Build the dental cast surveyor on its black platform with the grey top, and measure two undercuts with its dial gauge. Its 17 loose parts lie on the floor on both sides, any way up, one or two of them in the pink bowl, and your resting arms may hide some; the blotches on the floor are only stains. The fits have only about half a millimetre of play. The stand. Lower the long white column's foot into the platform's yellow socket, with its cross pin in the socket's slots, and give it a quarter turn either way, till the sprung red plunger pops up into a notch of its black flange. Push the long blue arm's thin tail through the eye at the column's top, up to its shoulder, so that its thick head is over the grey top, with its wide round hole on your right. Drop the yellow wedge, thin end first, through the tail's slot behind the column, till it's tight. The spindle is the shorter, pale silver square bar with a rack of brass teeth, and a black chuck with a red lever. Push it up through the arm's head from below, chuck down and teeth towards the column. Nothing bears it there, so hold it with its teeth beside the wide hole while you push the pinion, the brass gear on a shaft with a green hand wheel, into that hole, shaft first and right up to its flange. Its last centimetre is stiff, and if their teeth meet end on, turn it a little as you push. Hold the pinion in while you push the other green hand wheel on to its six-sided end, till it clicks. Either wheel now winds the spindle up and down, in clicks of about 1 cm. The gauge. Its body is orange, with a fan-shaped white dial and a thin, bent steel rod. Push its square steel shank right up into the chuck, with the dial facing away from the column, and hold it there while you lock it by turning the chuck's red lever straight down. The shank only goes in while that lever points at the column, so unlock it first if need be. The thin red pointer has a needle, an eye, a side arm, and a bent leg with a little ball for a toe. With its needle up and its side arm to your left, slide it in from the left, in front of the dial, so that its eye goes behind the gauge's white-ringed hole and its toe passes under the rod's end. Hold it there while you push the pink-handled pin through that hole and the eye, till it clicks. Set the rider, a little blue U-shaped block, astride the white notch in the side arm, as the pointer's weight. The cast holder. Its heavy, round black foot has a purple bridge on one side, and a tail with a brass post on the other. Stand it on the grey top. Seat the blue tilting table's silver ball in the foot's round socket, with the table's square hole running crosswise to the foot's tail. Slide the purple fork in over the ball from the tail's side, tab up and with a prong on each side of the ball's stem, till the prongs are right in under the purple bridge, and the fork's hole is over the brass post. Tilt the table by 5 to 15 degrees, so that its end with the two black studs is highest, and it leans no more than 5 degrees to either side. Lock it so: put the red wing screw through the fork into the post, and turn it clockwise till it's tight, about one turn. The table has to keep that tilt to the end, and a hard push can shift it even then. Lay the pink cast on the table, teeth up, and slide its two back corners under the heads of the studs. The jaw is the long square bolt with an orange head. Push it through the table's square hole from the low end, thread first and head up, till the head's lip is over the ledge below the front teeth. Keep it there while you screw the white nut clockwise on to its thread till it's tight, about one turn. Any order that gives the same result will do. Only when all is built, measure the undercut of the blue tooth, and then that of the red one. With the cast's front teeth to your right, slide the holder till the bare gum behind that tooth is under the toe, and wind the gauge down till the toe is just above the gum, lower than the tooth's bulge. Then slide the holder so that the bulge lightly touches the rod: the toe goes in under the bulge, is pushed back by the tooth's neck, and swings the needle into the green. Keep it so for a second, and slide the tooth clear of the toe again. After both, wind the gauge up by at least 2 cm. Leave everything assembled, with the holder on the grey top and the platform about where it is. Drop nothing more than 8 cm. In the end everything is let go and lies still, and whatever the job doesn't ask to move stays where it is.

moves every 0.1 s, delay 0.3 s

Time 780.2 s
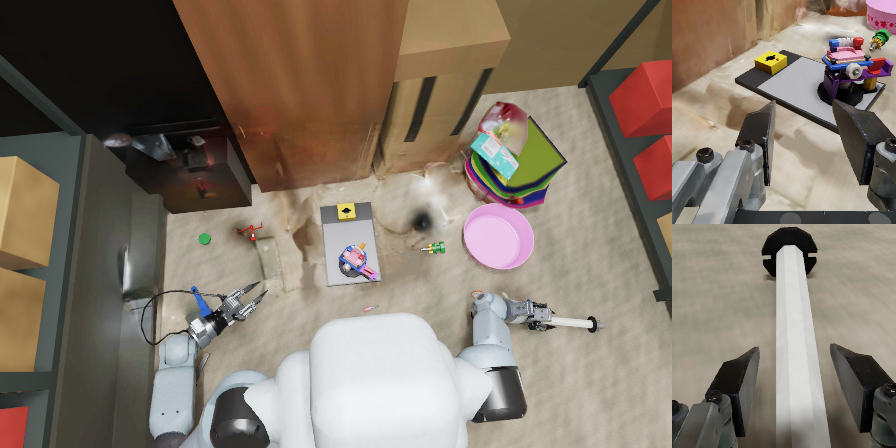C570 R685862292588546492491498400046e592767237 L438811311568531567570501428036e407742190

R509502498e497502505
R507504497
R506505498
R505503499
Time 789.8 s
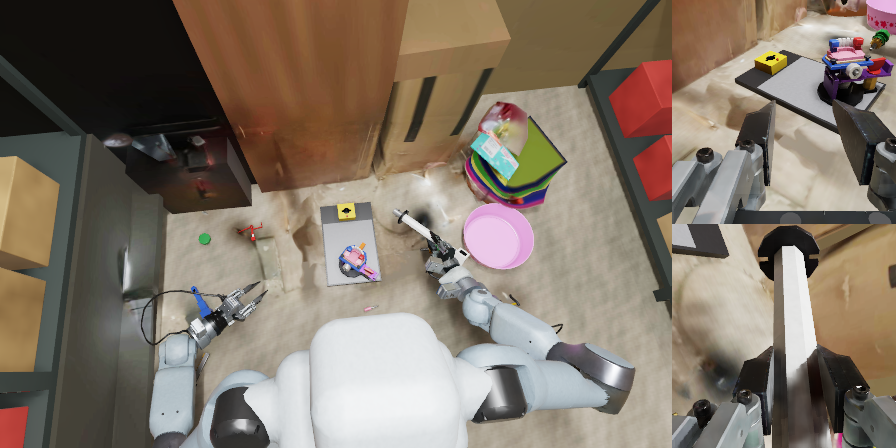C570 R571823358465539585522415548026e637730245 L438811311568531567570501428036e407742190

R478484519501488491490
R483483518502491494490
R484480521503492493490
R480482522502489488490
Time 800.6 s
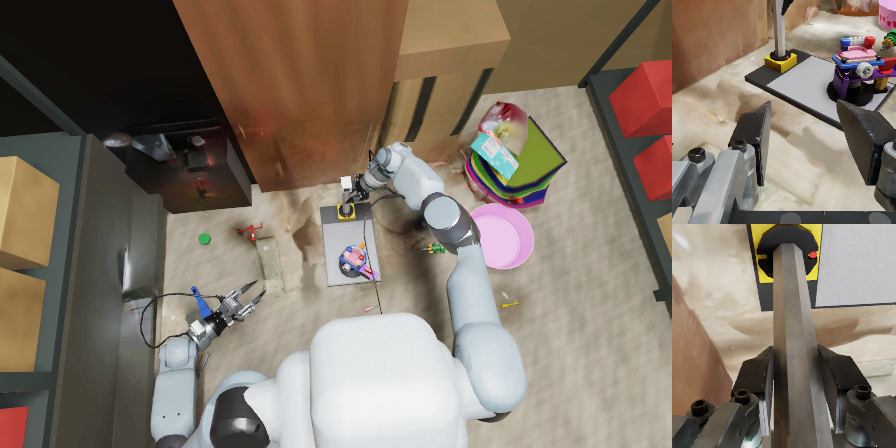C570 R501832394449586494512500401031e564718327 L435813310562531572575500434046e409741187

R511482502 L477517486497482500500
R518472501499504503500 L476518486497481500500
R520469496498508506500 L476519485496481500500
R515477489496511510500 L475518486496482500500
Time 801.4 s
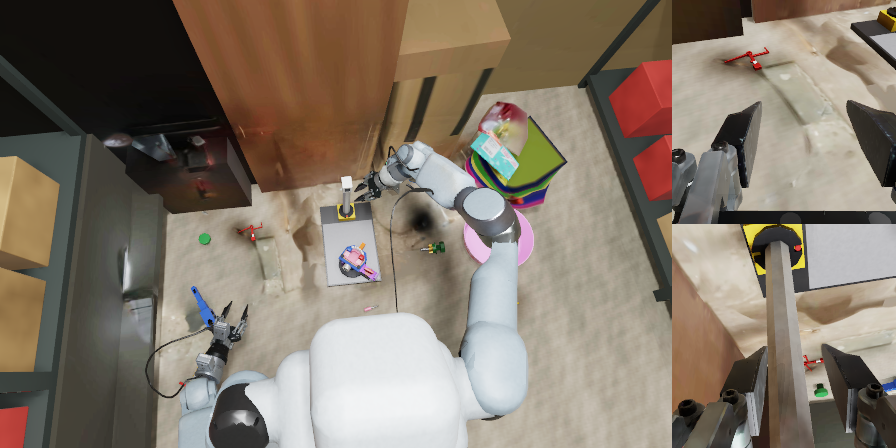C570 R510820392440580497499496400035e585708326 L416828300517540590599496484053e431741172

R507493482494514512500 L476517486497482500500e510500497
R507493482494514512500 L479518486496483500500
R507492482494513512500 L478520485496481500500
R507492483494513512500 L477518488497481500500
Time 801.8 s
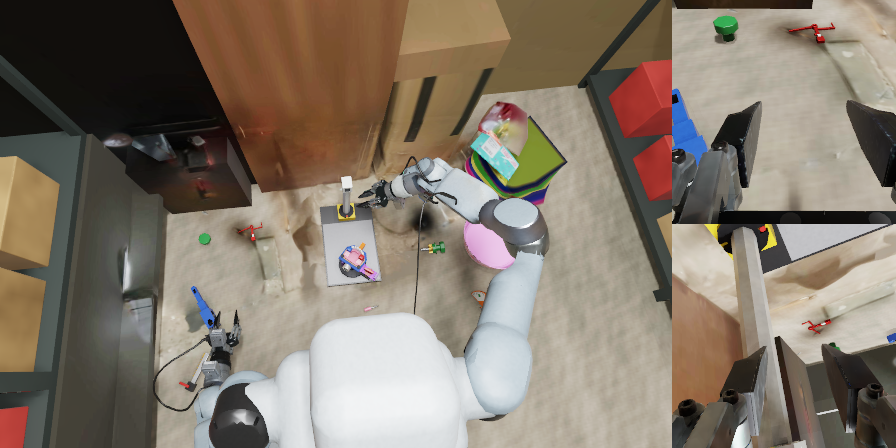C570 R512817386427569504481485403035e600709320 L405835295490544589599497512053e440742170

R507492484494514512500 L476518489497482500500e500506506
R508493483493514511500 L475518488497482500500e492505506
R508493482493513511500 L479518489497483500500
R508493483493514511500 L490512494498490500500
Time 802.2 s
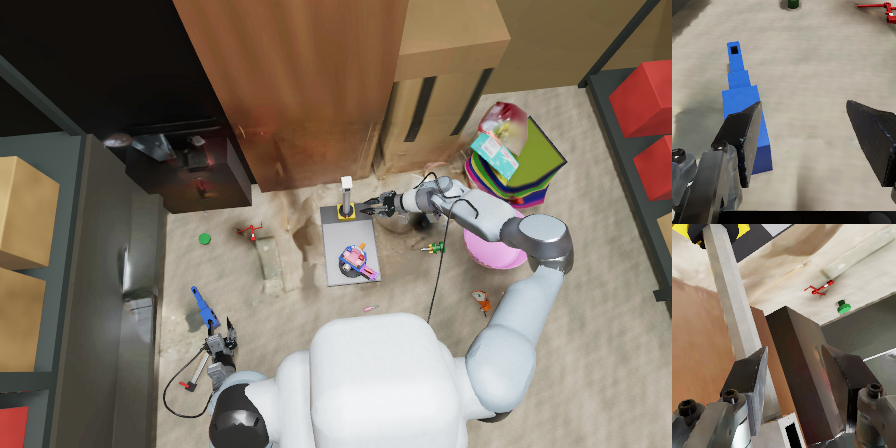C570 R516814380418556514466472410035e613712311 L396843289467549581592499539053e448745171

R508494484492514510500 L498504500500497500500e485499502
R508494483491513510500 Le476494499
R508493485492514510500 L502501500
R509494484491514509500 L503502498
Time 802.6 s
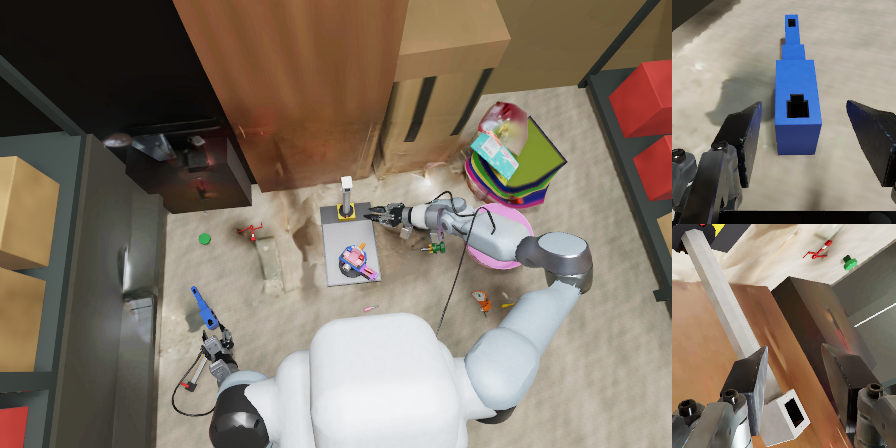C570 R520811373414544526454457422035e622714302 L389848286452551571583500556053e447747173

R508494483490513509500
R508493485491513509500 Le484495500
R509494485490513509500 Le481495500
R509495485489513508500 L502501501
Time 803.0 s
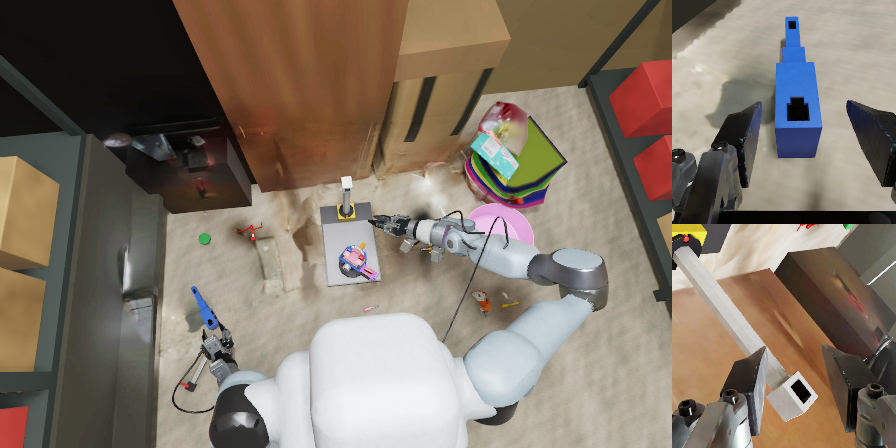C570 R523809367415537538447441439035e629715294 L389848286452551572583500555053e441746173

R509494486489513508500 L503501500
R508493486489513508500
R508495486488513508500 Le491497500
R508495486488512508500 Le489497501
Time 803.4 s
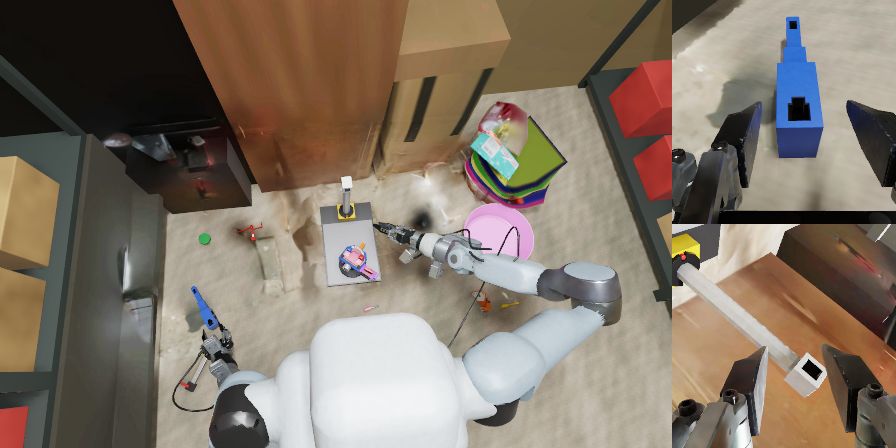C570 R527807362419533549446426460035e634714286 L389848286452551571583500555053e437745173

R508495486488512507500
R509495487487512506500
R507494487487511507500
R507493488487511507500
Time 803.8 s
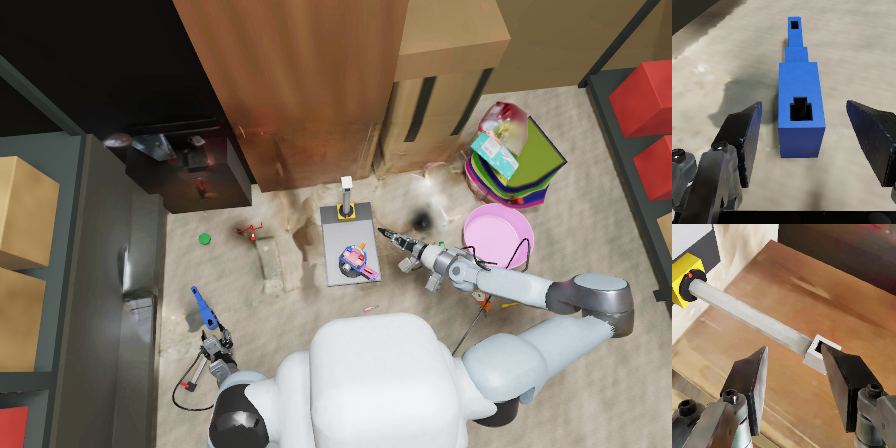C570 R531805357426533558450415484035e637713280 L389848286452551571583501556053e435744173

R508494487487511507500
R508494487487511508500 Le493498501
R509495488487511508500 Le492498501
R509495488487510508500
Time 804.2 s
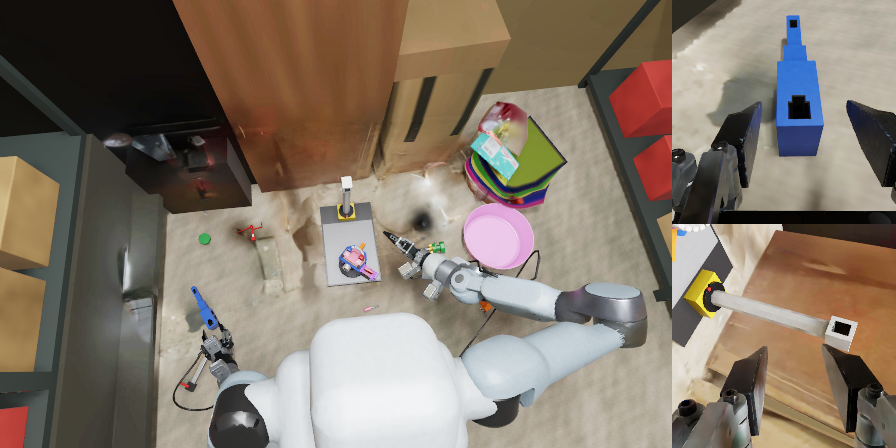C570 R535803351433538564460409512035e641709275 L389848286452551571583501556053e434744173

R508495488487509508500
R509496488487509508500
R509495488487509509500
R509495488486509509500
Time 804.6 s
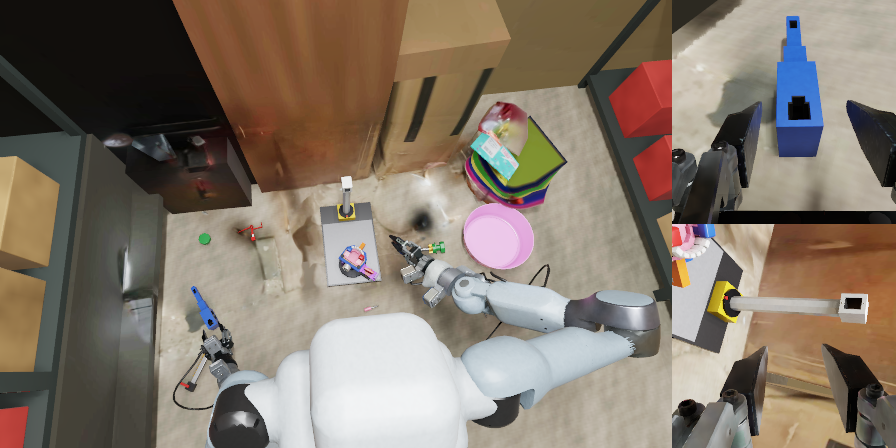C570 R538802347438543566473410533035e643706271 L389848286452551571583501556053e433744174

R509495489486508510500
R509495490487507510500
R511497491487508510500
R510497490487507510500
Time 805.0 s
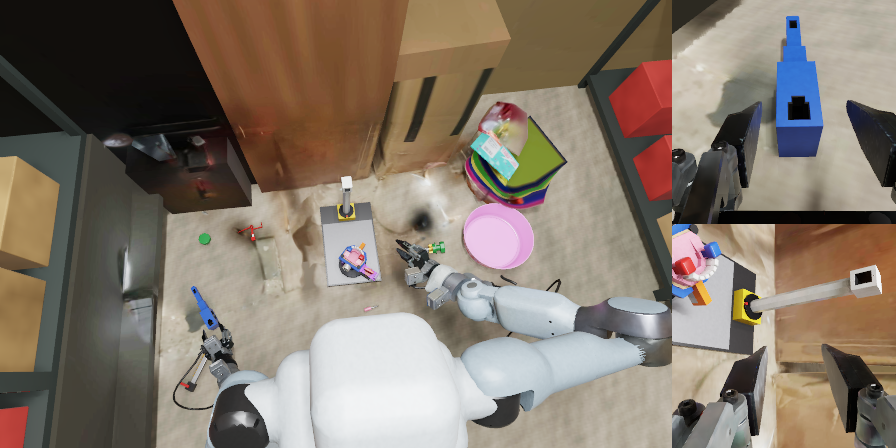C570 R542801342441548565491416553035e645702266 L389848286452551571583501556053e433744174

R510497490487507510500
R511497491487507511500
R511497490487506511500
R512498491487506511500
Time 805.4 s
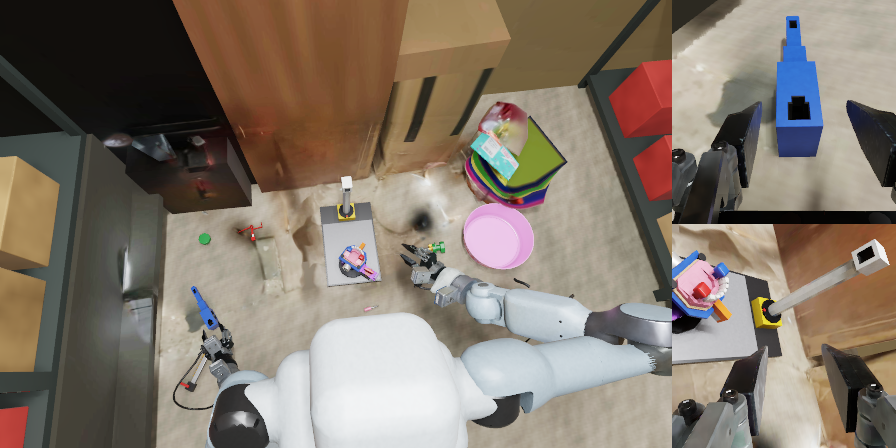C570 R545800338440551562510428569035e647697263 L389848286452551571583501556053e433744174

R513498492488507511500
R514498492489506512500
R515500491489505513500
R518502491490505514500 Le495499501
